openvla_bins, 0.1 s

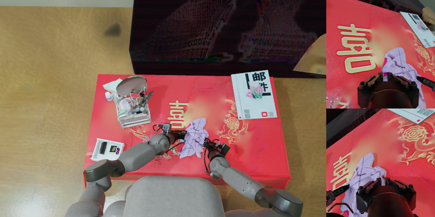R 260 179 1452, -7 -36 93, 85 47 25, 10. L 139 138 1471, 55 -13 83, 84 13 -53, 11. Camera 1426, -1 -40 -92

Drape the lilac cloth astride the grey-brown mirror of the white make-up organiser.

128 126 121 128 128 128 0 128 126 121 128 128 128 0
